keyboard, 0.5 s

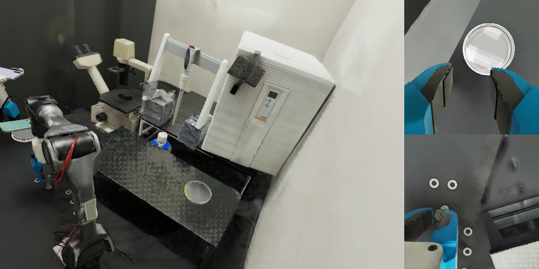R -375 720 595, -10 99 12, 75 0 67, 16. L -636 685 813, -1 95 30, 100 1 -1, 44. Camera 782, 15 54 83, 96 -27 0

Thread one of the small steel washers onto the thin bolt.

R> a1 f4 w1 k2 l2 x14 L> x1
